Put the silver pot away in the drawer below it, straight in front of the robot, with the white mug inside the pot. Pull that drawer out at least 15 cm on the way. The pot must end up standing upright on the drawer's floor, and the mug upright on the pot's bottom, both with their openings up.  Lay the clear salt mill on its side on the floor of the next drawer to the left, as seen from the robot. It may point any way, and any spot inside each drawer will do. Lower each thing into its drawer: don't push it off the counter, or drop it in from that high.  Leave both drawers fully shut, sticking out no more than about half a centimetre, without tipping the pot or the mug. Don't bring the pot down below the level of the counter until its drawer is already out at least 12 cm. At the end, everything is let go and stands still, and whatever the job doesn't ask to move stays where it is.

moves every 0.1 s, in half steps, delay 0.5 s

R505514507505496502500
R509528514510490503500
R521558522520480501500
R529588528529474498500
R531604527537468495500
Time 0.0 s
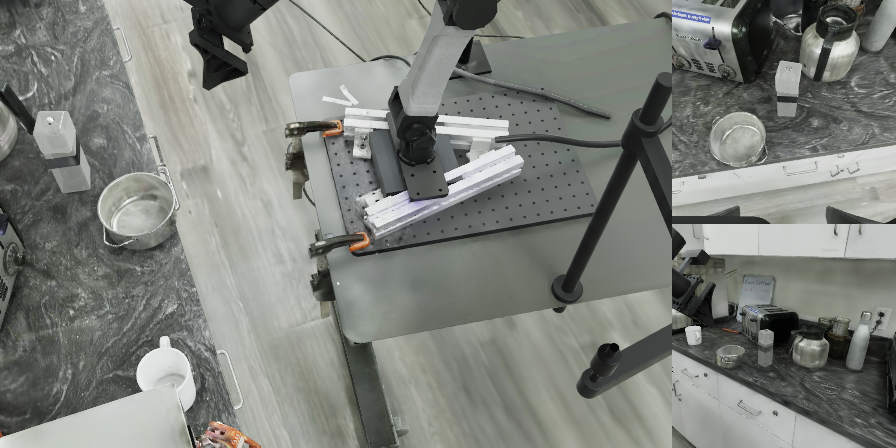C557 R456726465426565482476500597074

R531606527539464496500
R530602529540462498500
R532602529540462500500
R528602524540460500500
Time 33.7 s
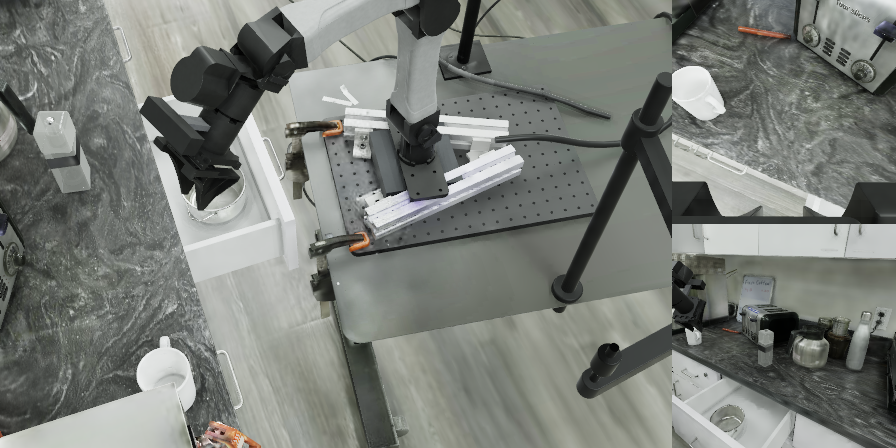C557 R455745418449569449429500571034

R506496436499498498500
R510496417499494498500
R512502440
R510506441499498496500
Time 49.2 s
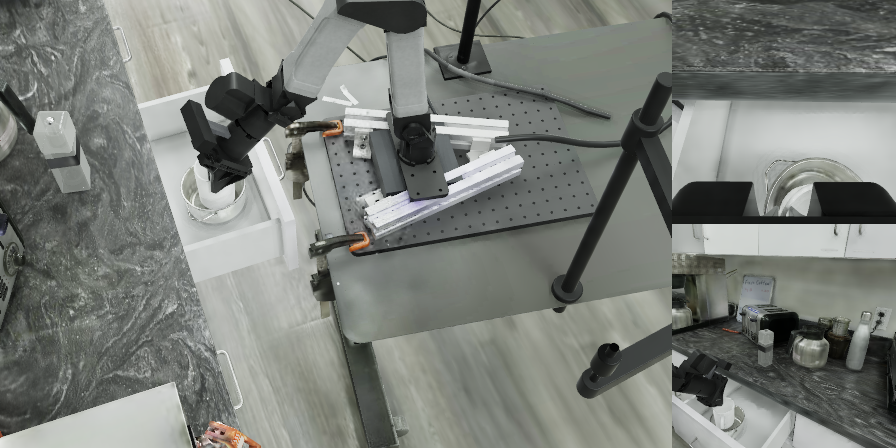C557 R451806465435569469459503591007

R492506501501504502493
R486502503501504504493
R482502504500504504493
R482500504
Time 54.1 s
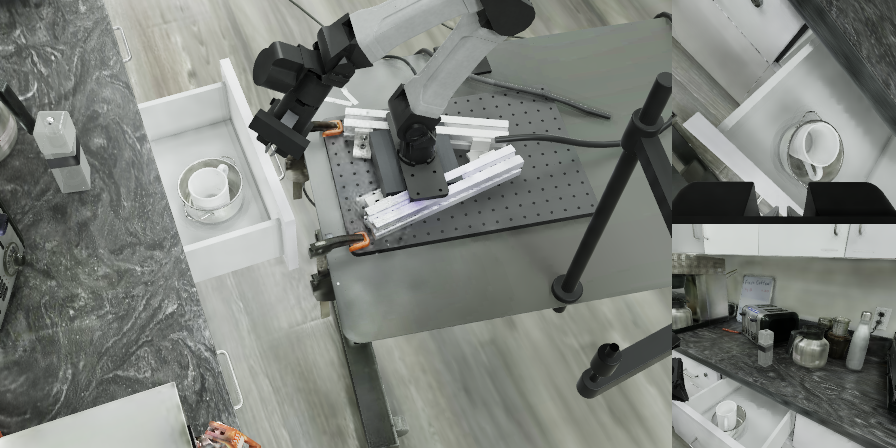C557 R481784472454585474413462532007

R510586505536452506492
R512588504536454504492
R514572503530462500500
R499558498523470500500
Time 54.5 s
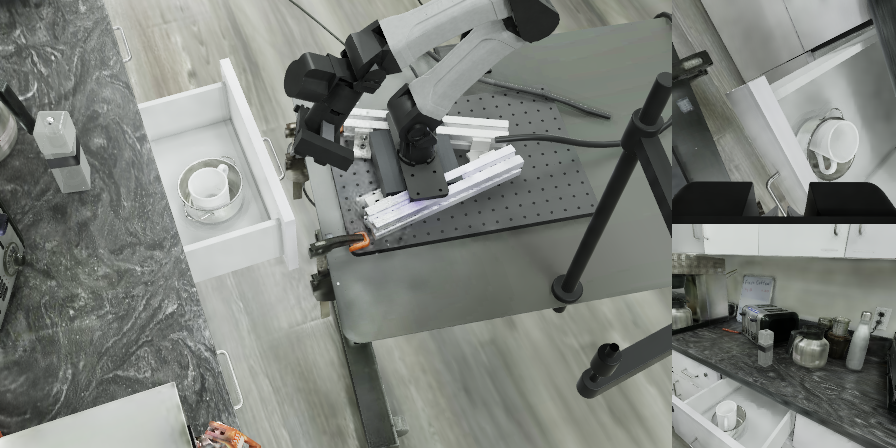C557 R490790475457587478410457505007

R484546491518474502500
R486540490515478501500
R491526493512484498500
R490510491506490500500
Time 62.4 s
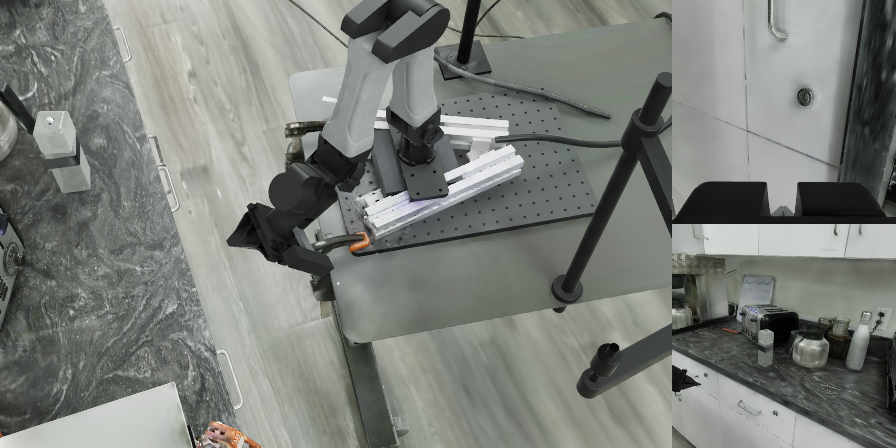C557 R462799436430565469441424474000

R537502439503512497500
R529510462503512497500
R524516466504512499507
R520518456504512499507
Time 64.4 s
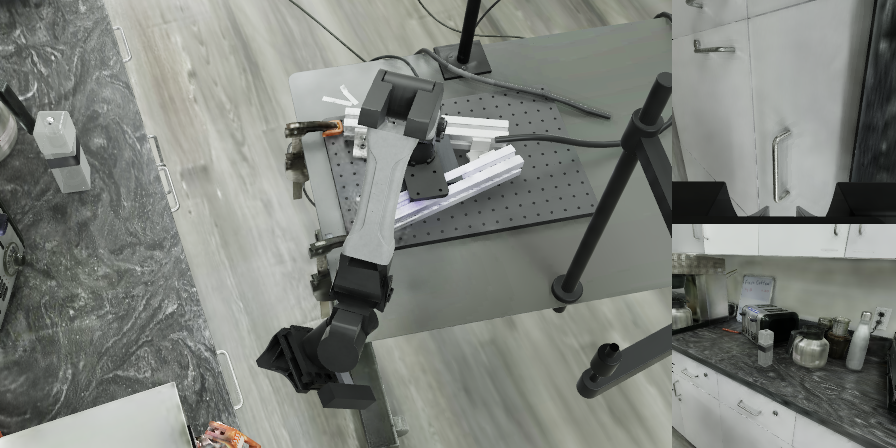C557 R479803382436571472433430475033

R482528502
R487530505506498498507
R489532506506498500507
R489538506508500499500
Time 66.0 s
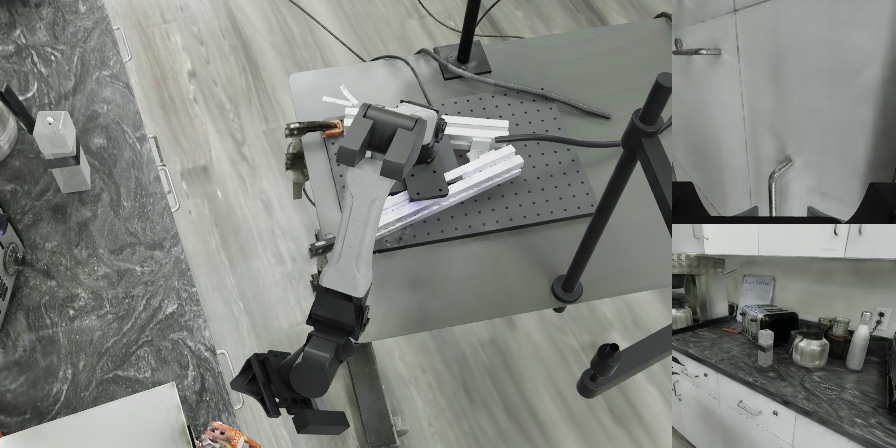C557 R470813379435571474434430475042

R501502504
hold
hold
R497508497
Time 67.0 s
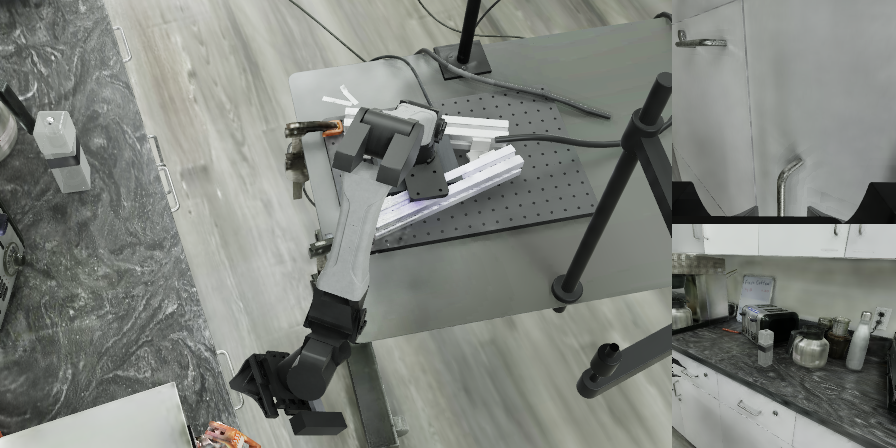C557 R469816380435572476433431473042

R488506490
R490502491
R494498489
R496494489
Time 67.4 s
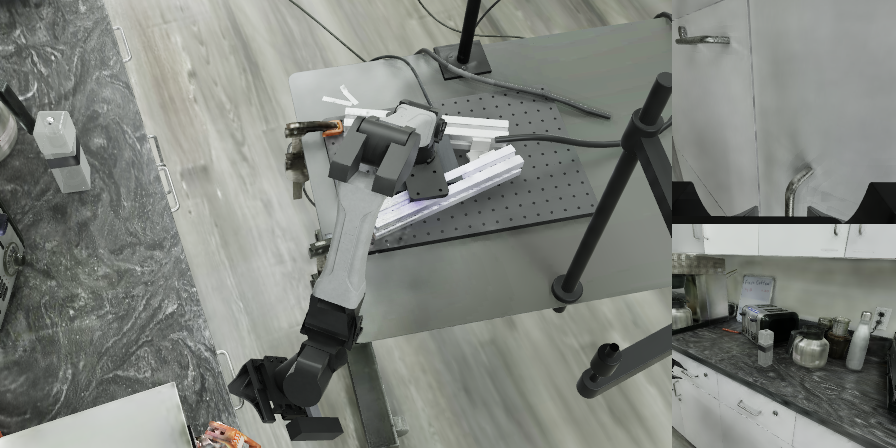C557 R468819380435573477433431473030

R498494488
R498494488
R498494488
R497496491
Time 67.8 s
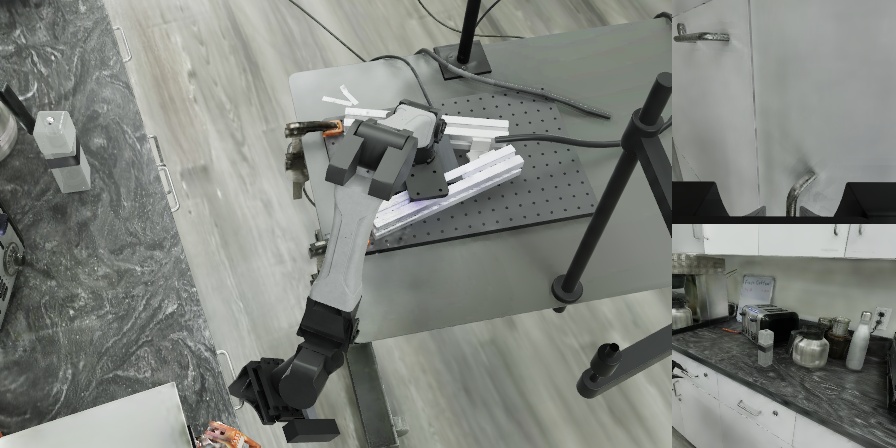C557 R467820380436573478432432472028

R497496492
hold
hold
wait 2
R500500500500500500472
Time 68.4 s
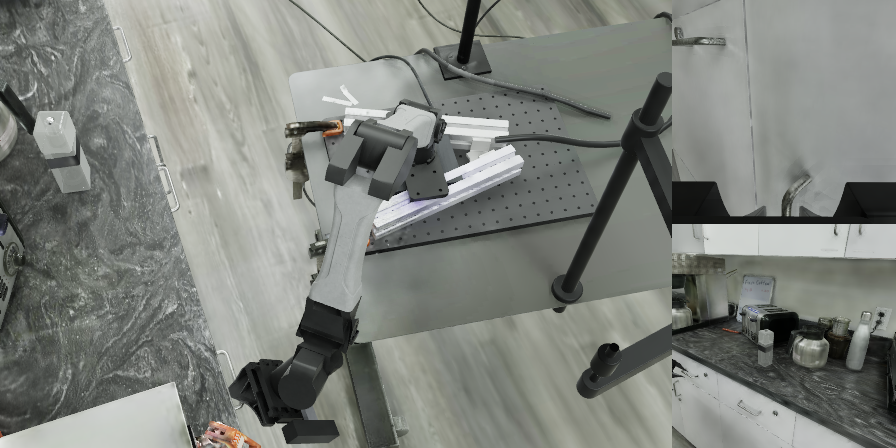C557 R467820379435573476433431473028

R500500500500500500472
R500500500500500500487
R503502501500500500494
R502502499500498500494
R503502501500498500494
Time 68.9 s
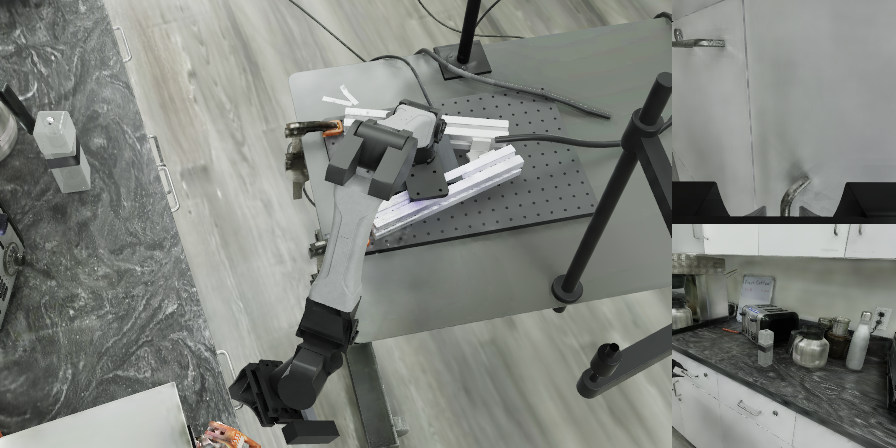C557 R467820379435573476433431473013

R530504512505498496494
R558506524508496493494
R571508531509496490494
R593508545512496487494
R608508552513496484495
R600506546512498485495
R601506550512498485495
R602506552512498485495
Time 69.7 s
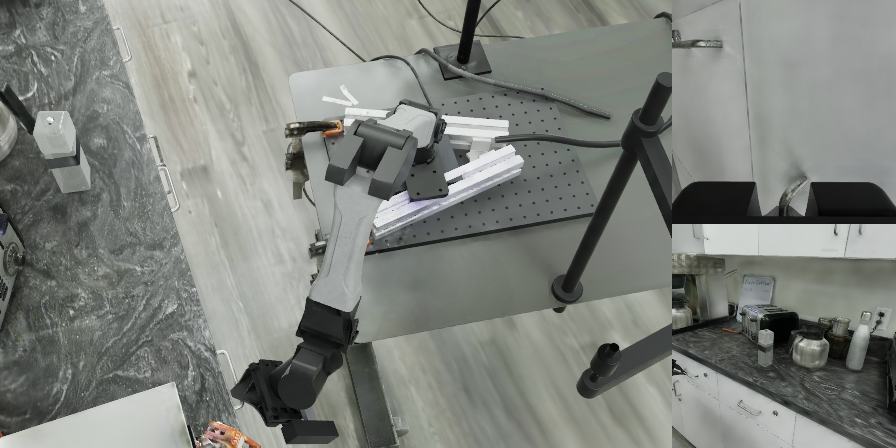C557 R468819379436573476432431473005

R592506547510498486494
R598504551511498483494
R598504551509498484495
R593504551509498484495
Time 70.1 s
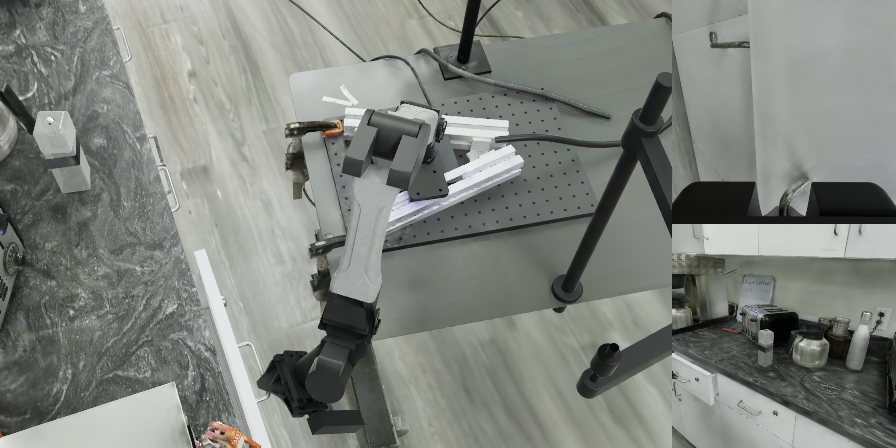C557 R479819383440577478429436471006

R586504547510496486495
R575502541508496486495
R566500535506496487494
R559500532507498489494
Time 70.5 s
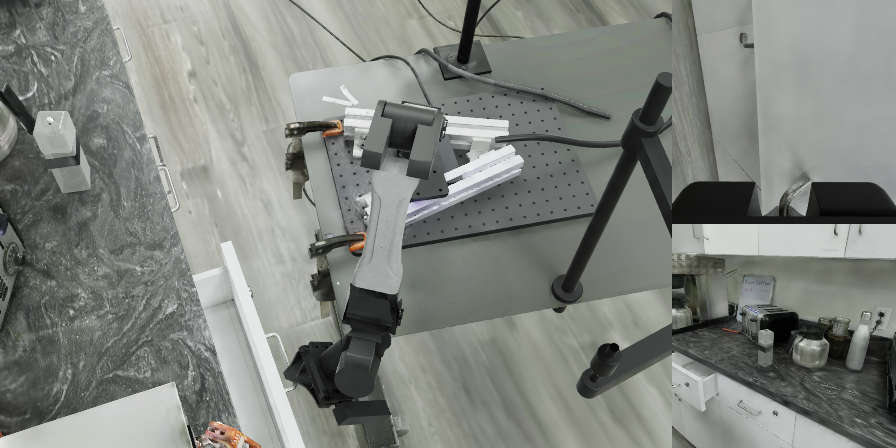C557 R490819388444580480426440470005

R553498529507496489494
R551498528505496490495
R550498526505496490495
R550500526504496488495
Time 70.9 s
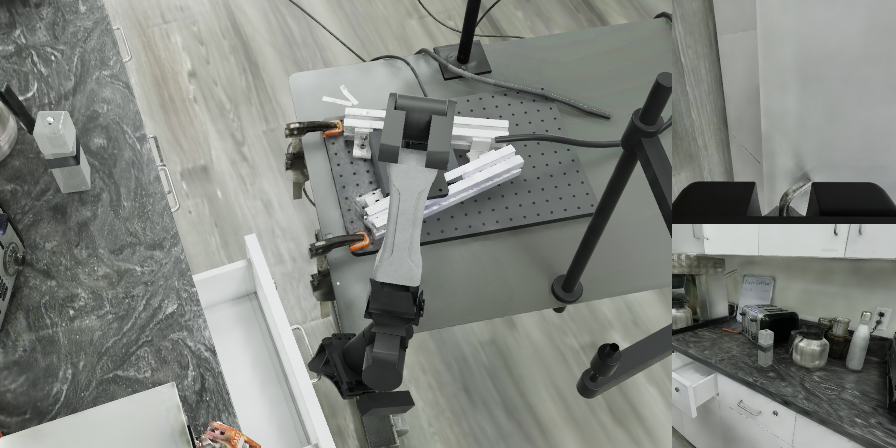C557 R499819391446582481423443470005

R551502524502498489495
R549502523501498487495
R544502520502498489495
R540502522502498489495
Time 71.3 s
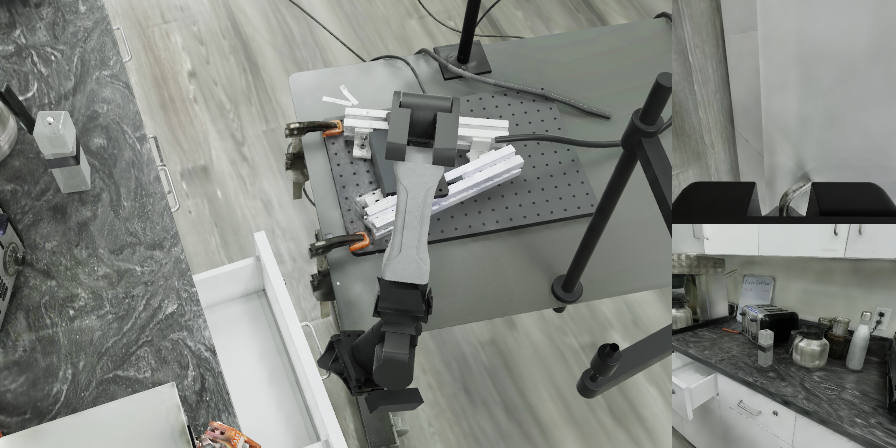C557 R502819392447583482423444470005

R537502520502498489495
R537502520502498489495
R537502519500498489495
R531502516500498489495
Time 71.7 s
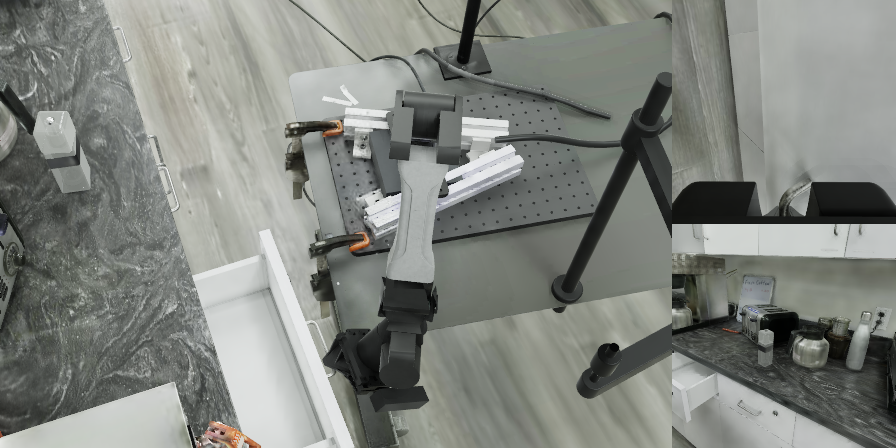C557 R504819393448584483422445470005

R524502514501498491495
R519500510502500493495
R510500509
R502500506
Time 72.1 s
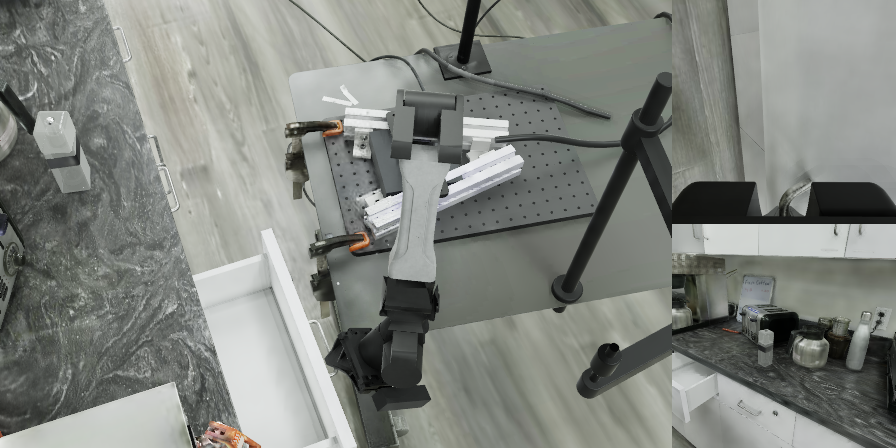C557 R506819393449584483421446469005

R497500503
R496500501
R496500501
R496500501
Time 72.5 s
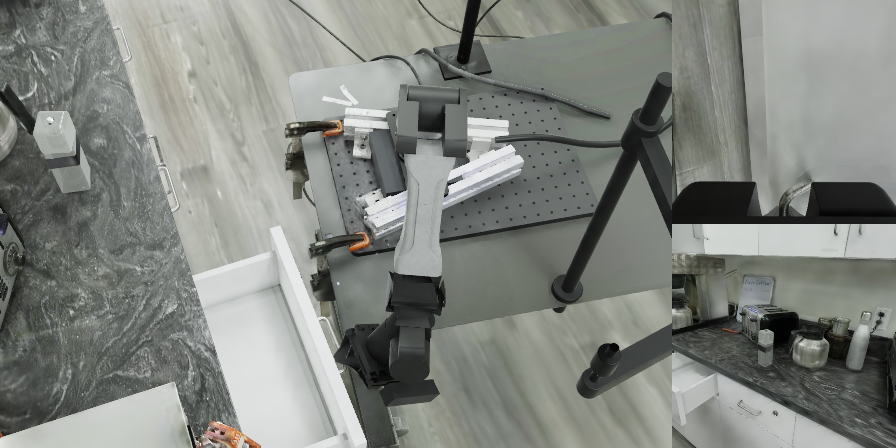C557 R509819395453586483420449469005

R496500501
R496500501
R496500501
R496500501
R496500501
R496500501
hold
R498500501500500500517
R498500501500500500517
R498500501500500500515
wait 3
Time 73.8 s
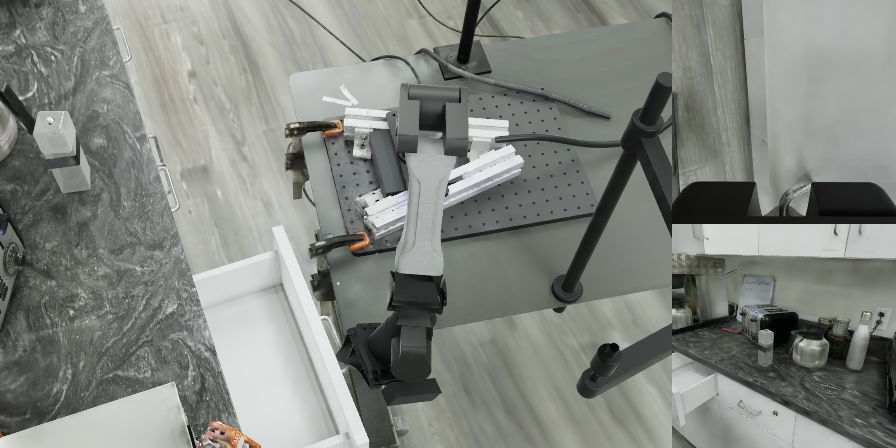C557 R509819395453587483419450468014

R504480500
R513460506499500503500
R522426507489504506500
R529400504478508510500
R525376499465514515500
R516362496458522518500
R496360501452526520500
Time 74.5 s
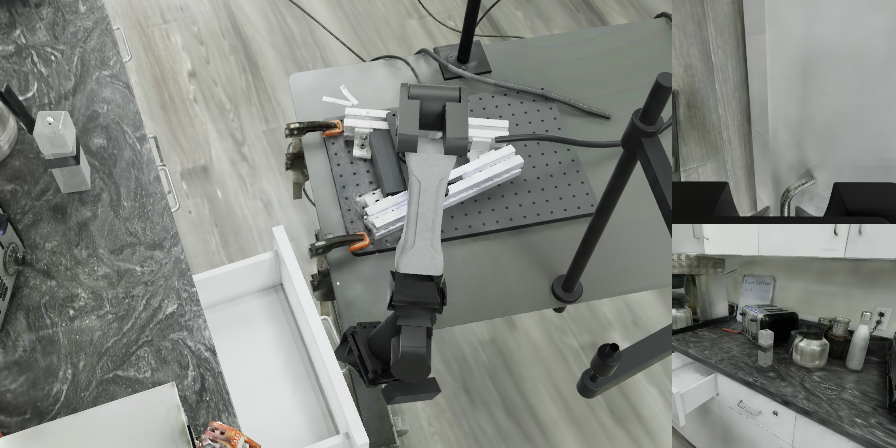C557 R510817397454587485419451468021

R481364511451528522500
R457382535453530522500
R438398552454532521500
R424404573455532523500
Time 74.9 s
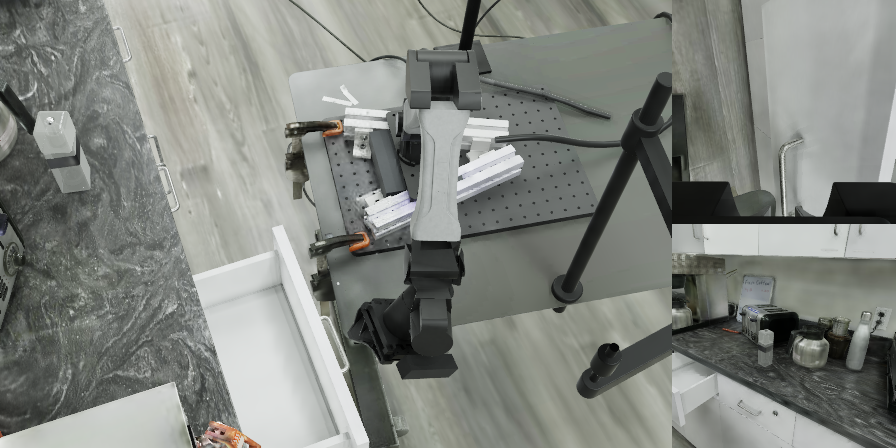C557 R516802399452585478418448477021

R413400587453534524500
R414398596456534525500
R418400596456532525500
R426416583461526523500
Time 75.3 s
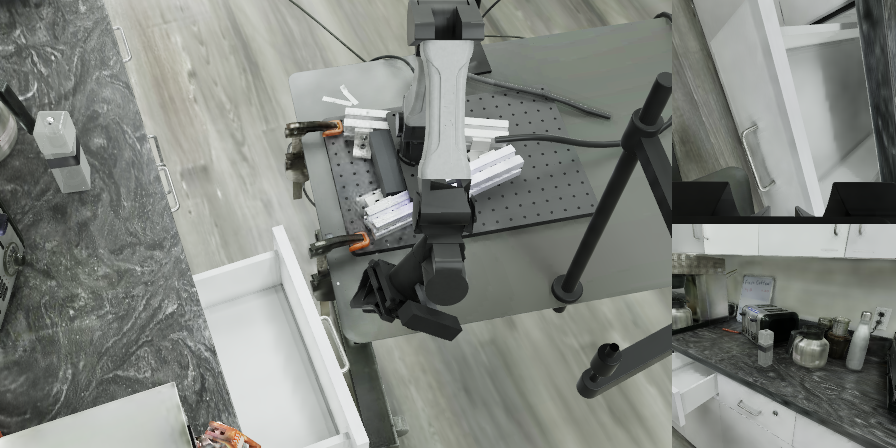C557 R513783405443574464420440505021

R431432572469522520500
R442450557478516516500
R443458553480514516500
R439460550480512516500
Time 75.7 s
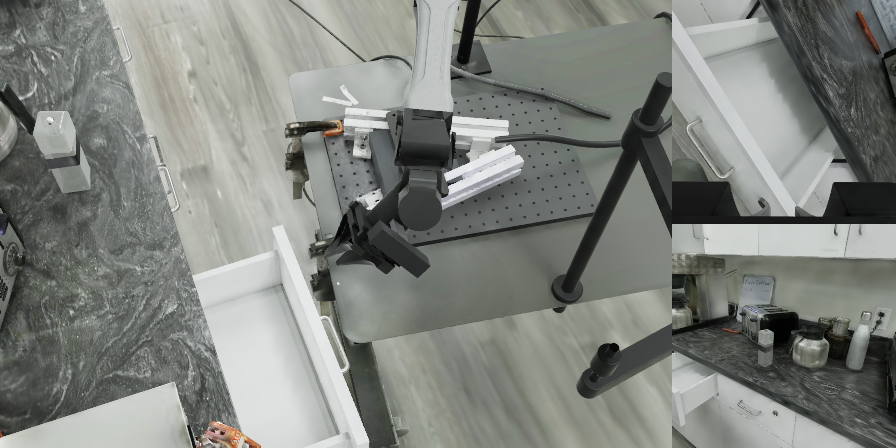C557 R502771418433561457426440531021

R439462550480512516500
R436468547480512516505
R434472546480512514505
R437476542483510513500
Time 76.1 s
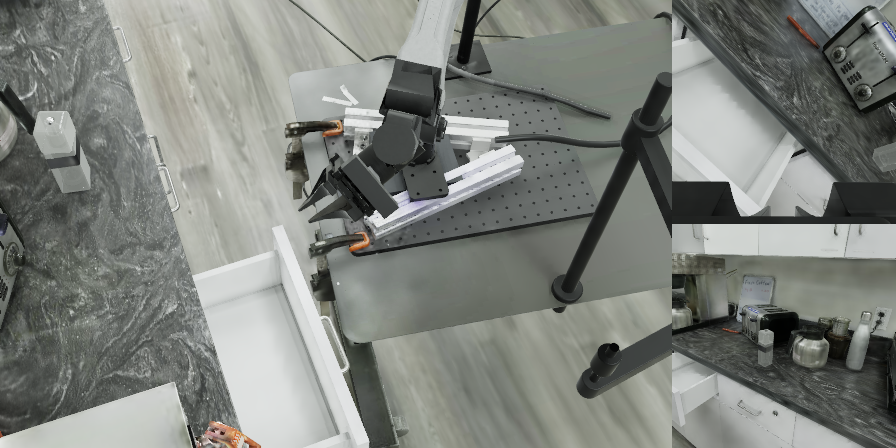C557 R493763428424548455435444551021

R435486539483508511500
R430494534482508509500
R431502532483508506500
R429508528483508506510
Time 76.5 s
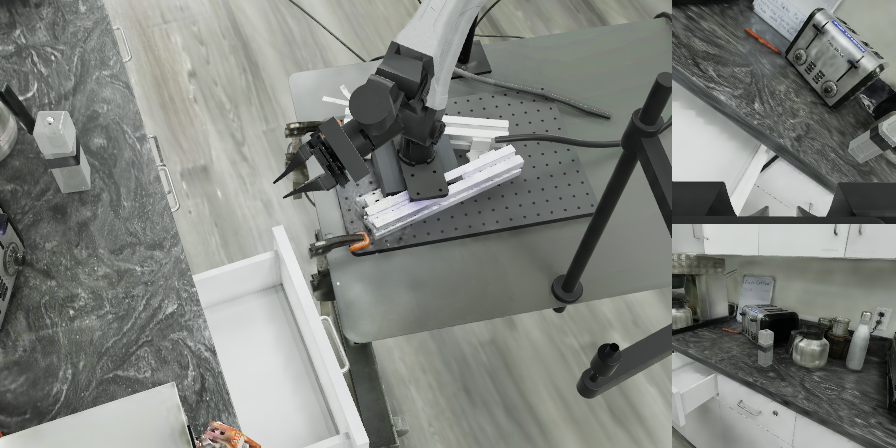C557 R480758437416535458445450567025

R425508528479508508510
R426508529479510508500
R425500528479510508505
R424490524477510508505
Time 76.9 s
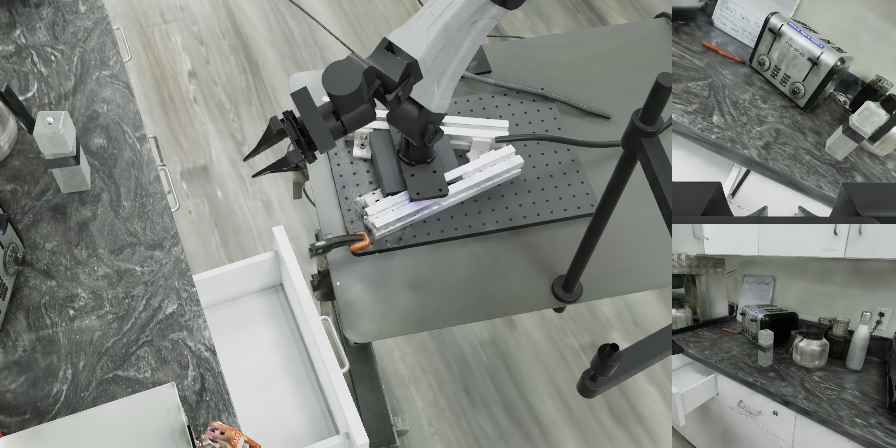C557 R470756443412527461453456576025

R419478523474512512500
R438472516481508511500
R433468520480510514508
R418460526476512517508
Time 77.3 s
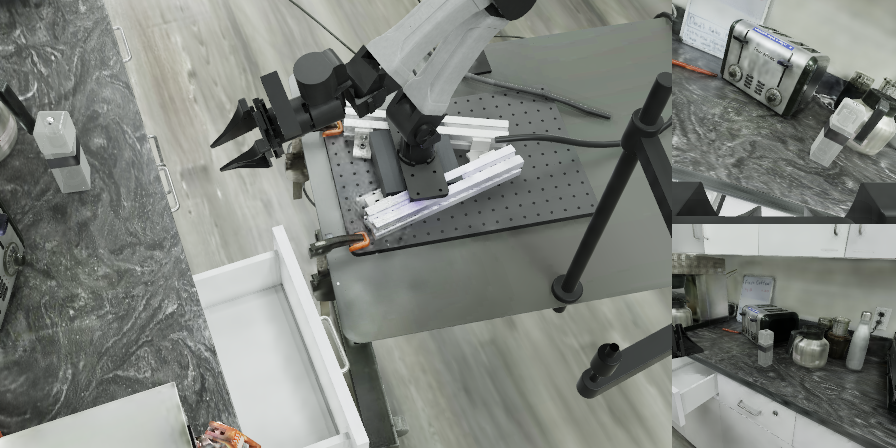C557 R457757448408517464460464584038

R404466533474516516500
R422472526479514512500
R424474526477514513508
R416470531476516515508
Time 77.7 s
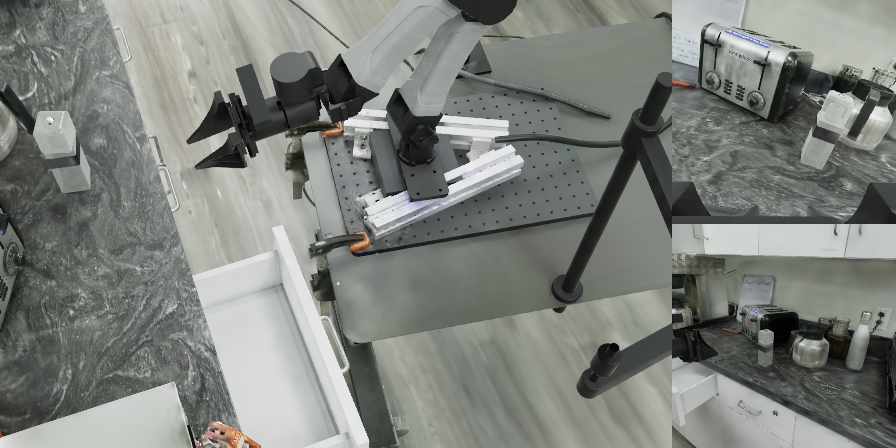C557 R446759452406510467465475590048

R404474540474518516500
R406480528477516513507
R415482512481510511507
R425478504485508512500
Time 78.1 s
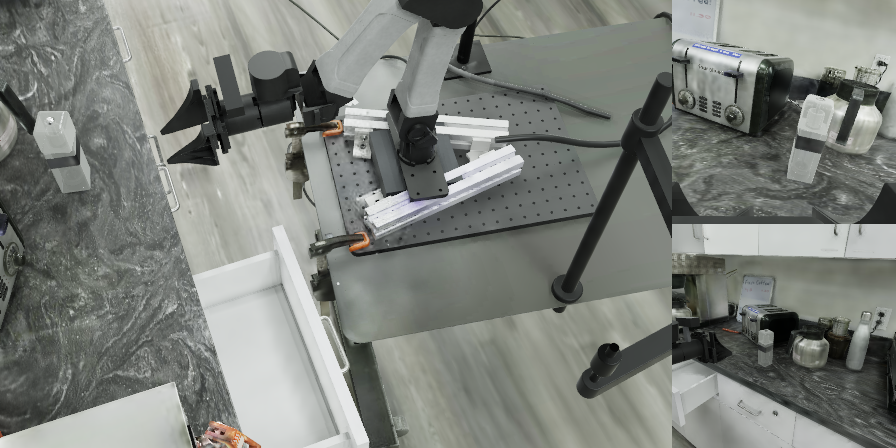C557 R436759455404505471471483594054

R434474505488508513500
R443474508490510514500
R453480511495508510508
R462484512498508507508
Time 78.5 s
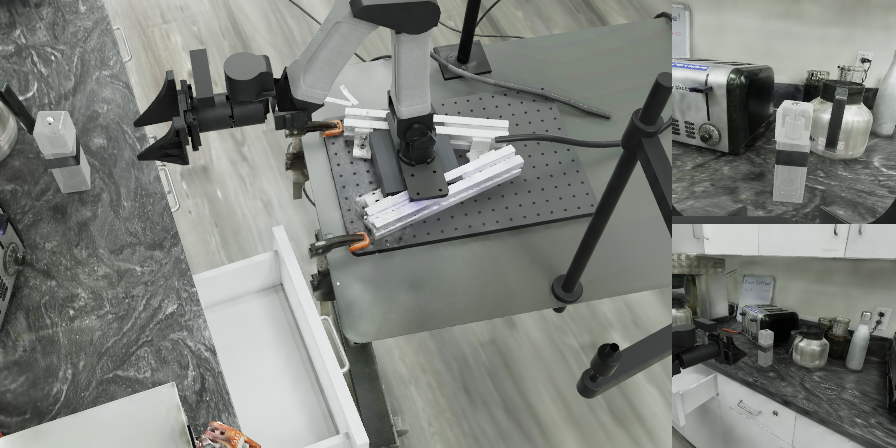C557 R424761458403500477477494597066

R466486512500508506500
R467488514500508504500
R467494514501508504500
R467494514501508504500
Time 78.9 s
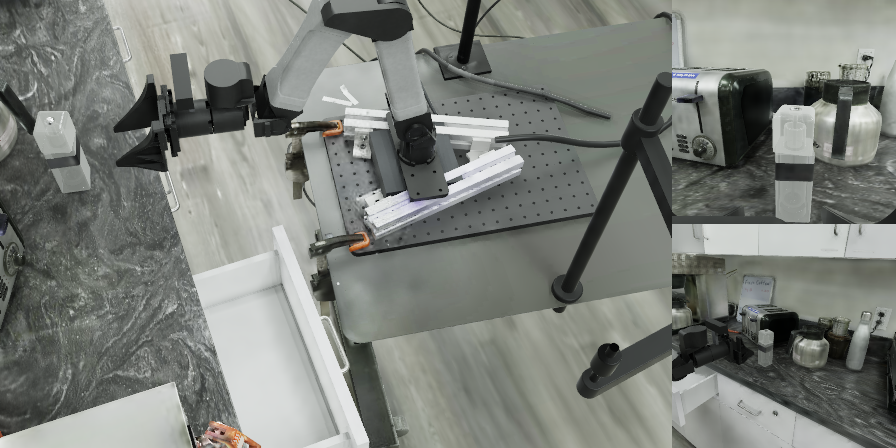C557 R417762456403497477477499597072

R469490514501508504500
R473486514500508506500
R476480515501508508500
R476480515501508508500
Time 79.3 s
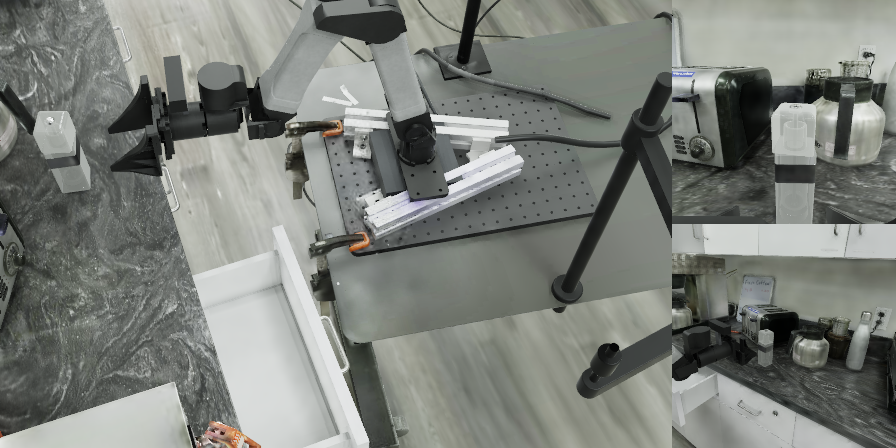C557 R415763456403498477477500597074

R476478515501508508500
R476478515501508508500
R481480513501508508500
R489486510502506506500
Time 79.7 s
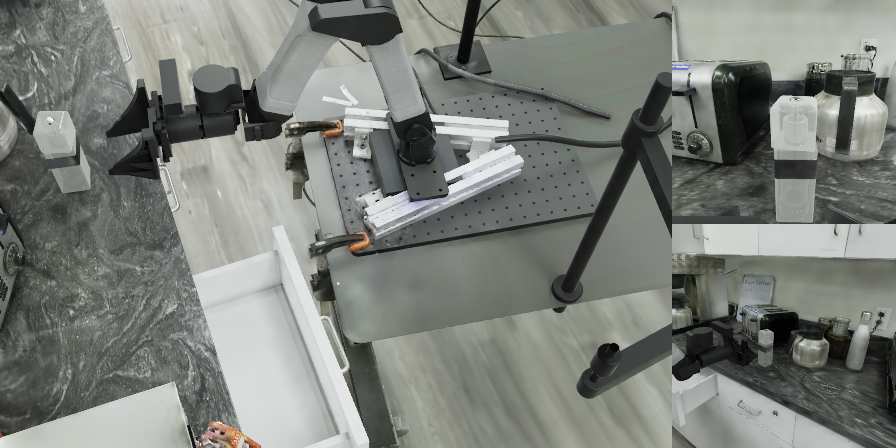C557 R414765456403500477477500597074

R495494508501506504500
R496498508
R498498505
hold
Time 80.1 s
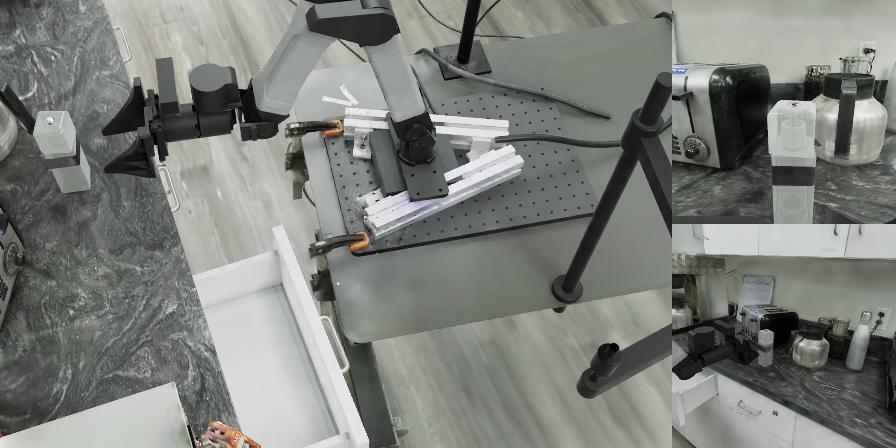C557 R412763456403498477477500597074

hold
hold
hold
hold
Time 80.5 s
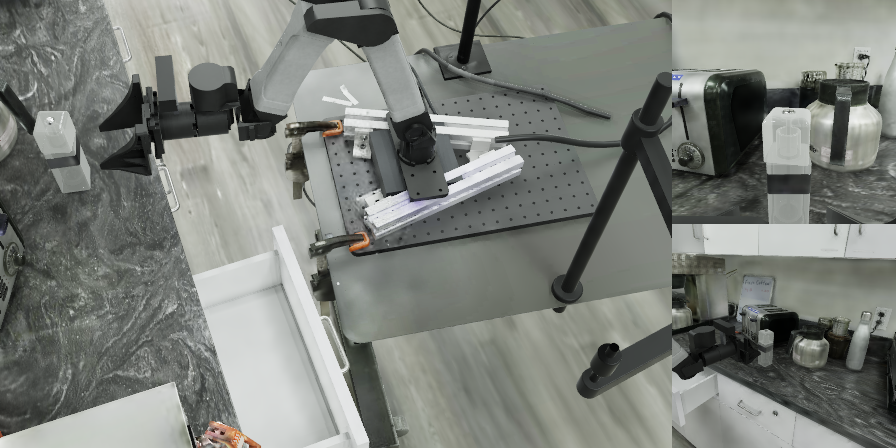C557 R411762457402496480480499598074

R480506497501496497500
R460514496500494496500
R466516495500494494500
R471520491502494493500
R471516485500492496500
R467512485500492496500
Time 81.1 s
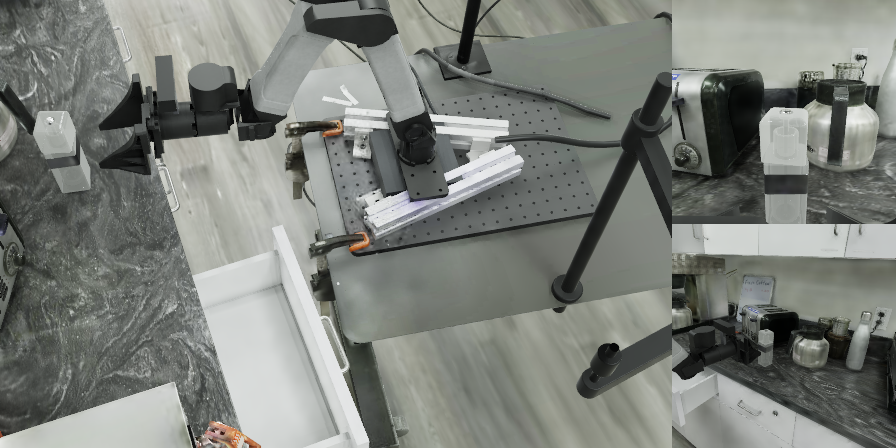C557 R410762457402496480480499598074

R474516486500492496500
R481514488499494498500
R483512489
R486510490
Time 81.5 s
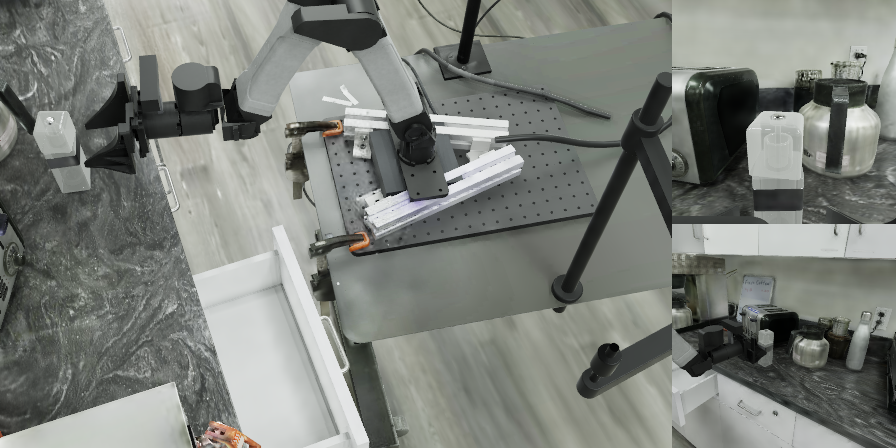C557 R403763458402497481481499598074

R486504490
R484504491500496500500
R486508490
R493514492
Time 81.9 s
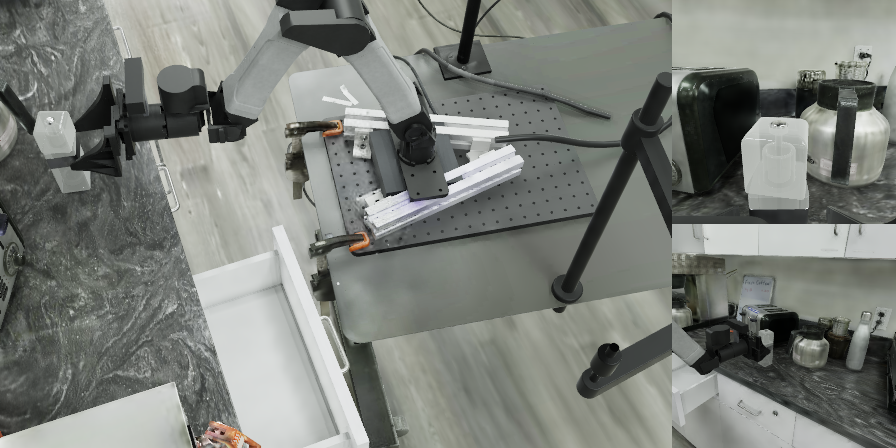C557 R399764457402497480480499598074

R497514492
R500512494
R500512494
R500512494
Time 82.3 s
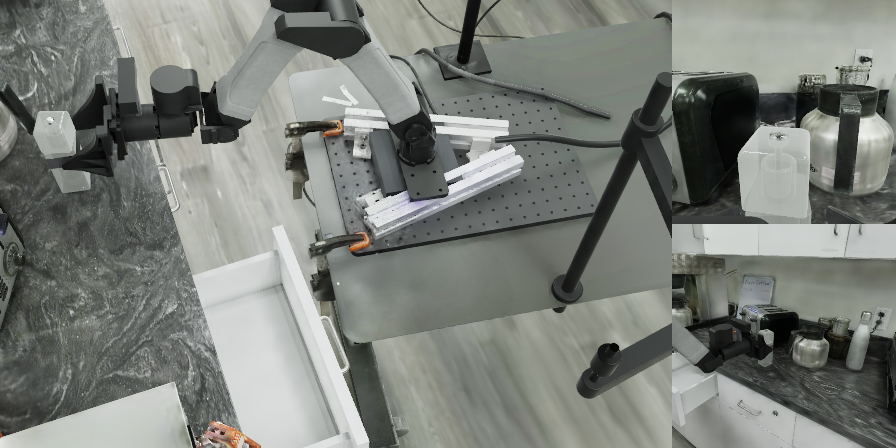C557 R396762457402495480481499598074

R500512494
R502510493
R502508495
R500504496
R501502497
hold
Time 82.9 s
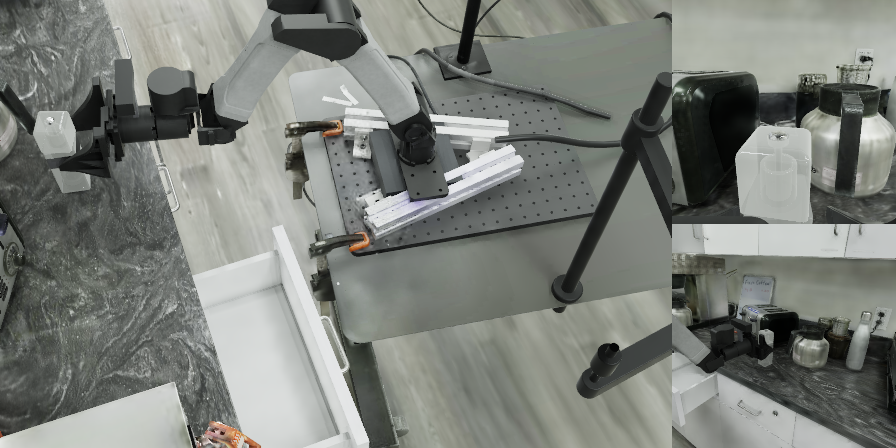C557 R396763456402495480480499598074

hold
hold
R500500500500500500460
R501500502500500500460
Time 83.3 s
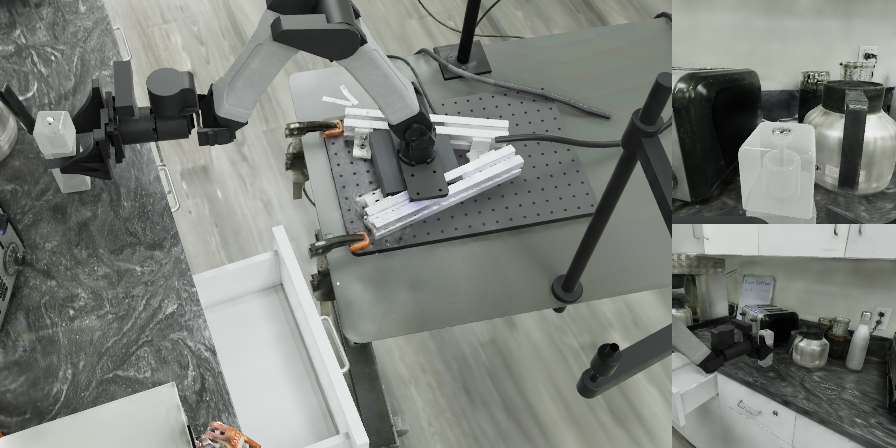C557 R396764456402496479479499598074

R501500502500500500475
R501500502500500500490
R501500502500500500490
R501500502500500500490
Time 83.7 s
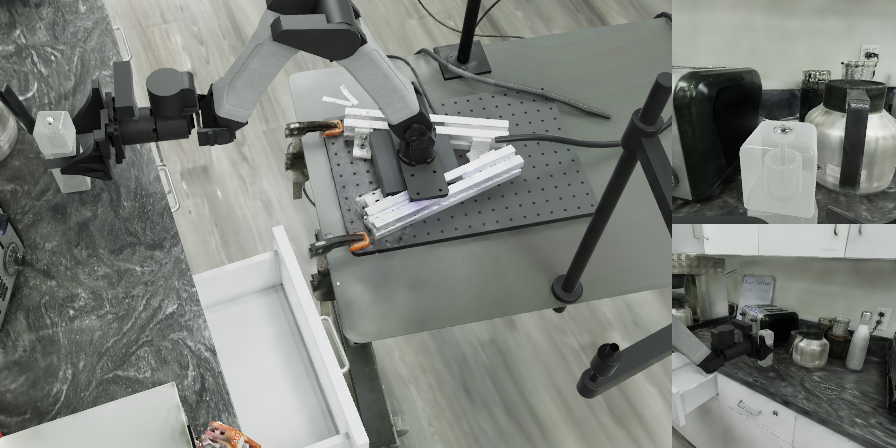C557 R396764456402496478478499598051

R510468505506496500490
R521436505512492498490
R543442484519484495490
R558450462524478495490
R561458450522476501490
R570460440525472499490
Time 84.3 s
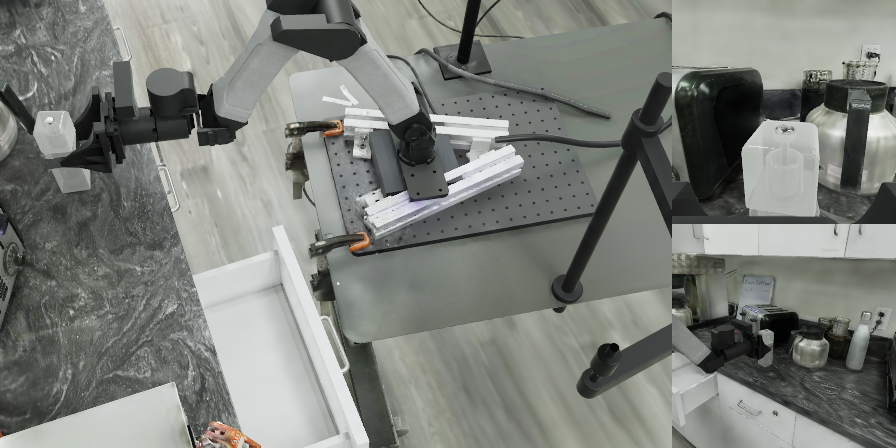C557 R396764455403497478478499597044

R578466427527468499490
R568464437524470502490
R570468436526470501490
R575472438529470498490
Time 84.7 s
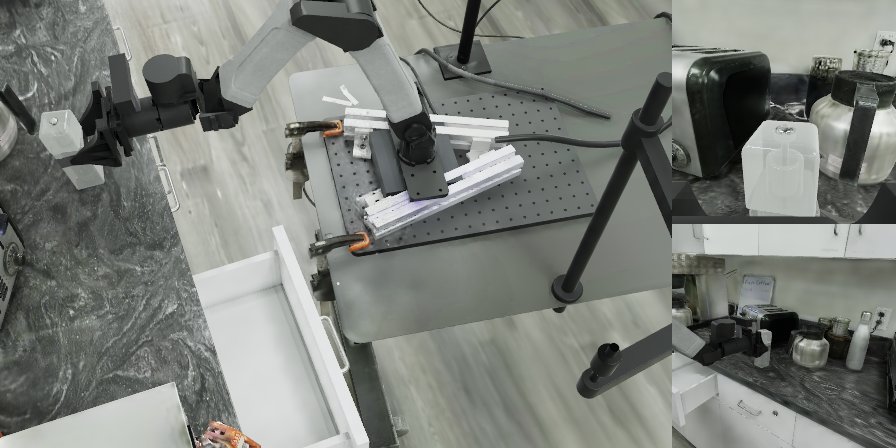C557 R403763454405512471470491595044

R566470448524474502490
R561456439524472506490
R560444437524470506490
R551436443521474510490
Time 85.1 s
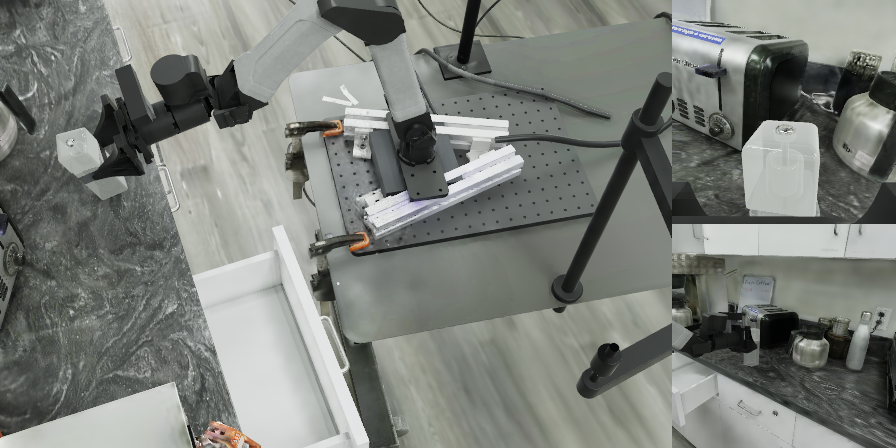C557 R411763447410521461457483589044

R554436438522472509490
R559440436526472507490
R544438452519478510490
R543438450519478512490
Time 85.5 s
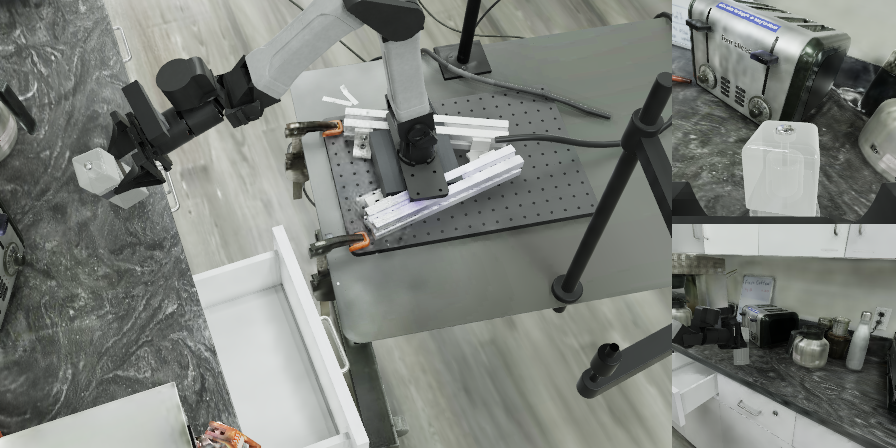C557 R423763439419535453443474578044

R548440450522476509490
R538436458517480511490
R541438449517478511490
R545442447521478510490
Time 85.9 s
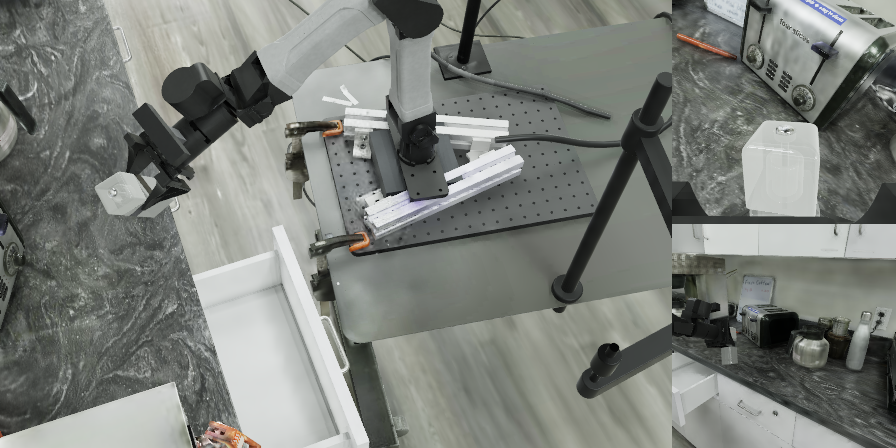C557 R432764431428546448432469566044

R535438455516482513490
R535444449517480511490
R540456451522478507490
R527458458518482508490
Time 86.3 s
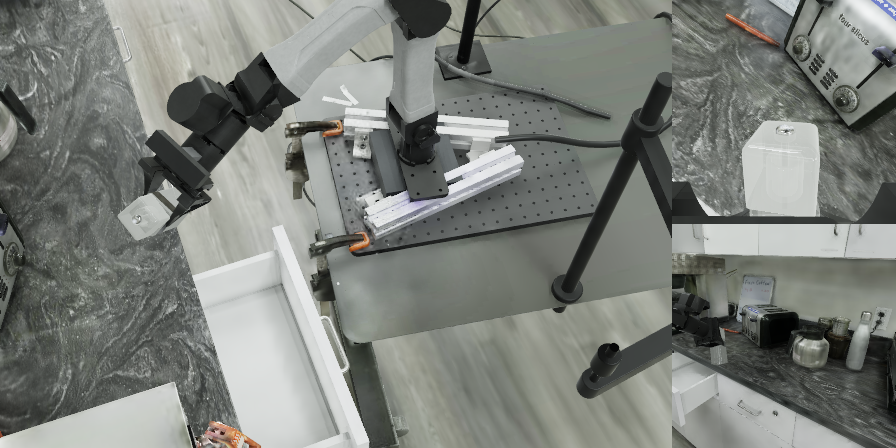C557 R442766425441560447421467551044

R531466450518480508490
R539476449524478502490
R535478457520482503490
R538472448519478506490
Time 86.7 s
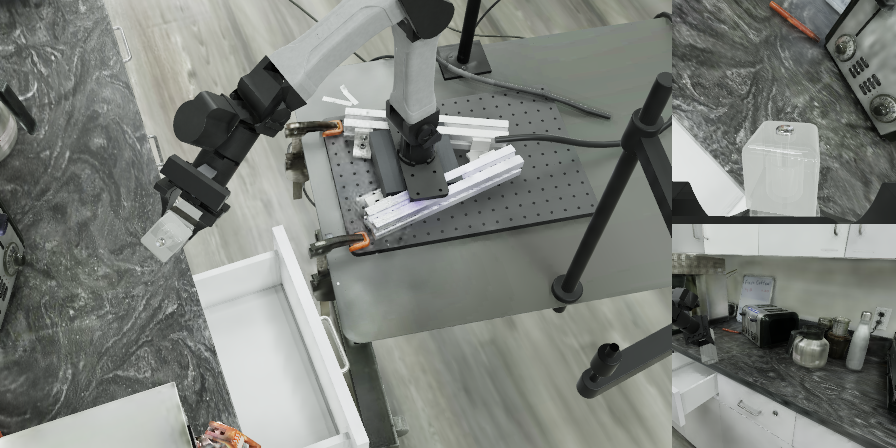C557 R450764420449569448414466539044

R543470448523478504490
R532472454519482506490
R536474446518480504490
R543478450522478502490
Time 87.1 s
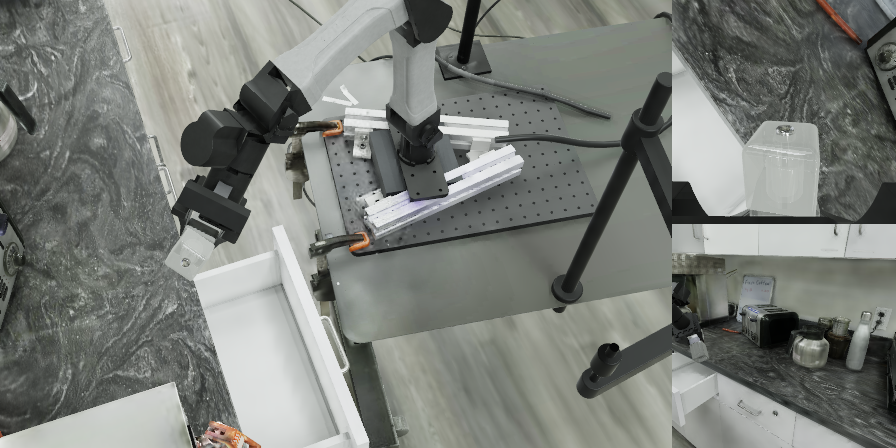C557 R458764413460577451408468523044

R531478457517482505490
R536482448518478504490
R543488448523474500490
R541506444527470499490
